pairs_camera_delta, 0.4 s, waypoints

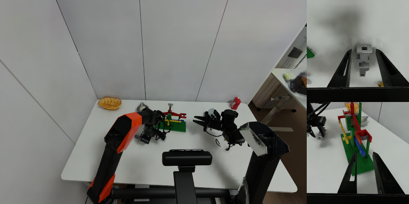R 251 105 806, -88 -21 43, 46 -63 63, 23. L -39 228 826, -9 66 74, -39 67 -64, 41. Camera 773, -1 -70 -71

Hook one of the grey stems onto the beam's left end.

R: position x=+0 y=+0 z=+0 rotation rx=+0.0 ry=+0.0 rz=+0.0 grip=+1 | L: position x=-2 y=+9 z=+8 rotation rx=-0.6 ry=+0.0 rz=+0.1 grip=-41
